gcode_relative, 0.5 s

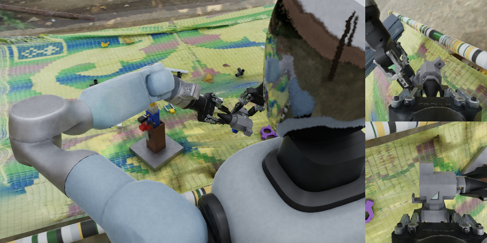R 529 -193 139, 32 39 -86, 24 85 47, 43. L 494 -133 166, -2 -77 -64, -61 52 -60, 31. Camera -243 272 883, 71 -24 -66, -32 -95 0

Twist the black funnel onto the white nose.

T1 G91 G1 X-0.2 Y-0.2 Z-0.2 A0.0 B0.0 C0.0 S0.0
T2 G91 G1 X-2.1 Y-5.5 Z-3.2 A-0.1 B-0.1 C-0.1 S0.0
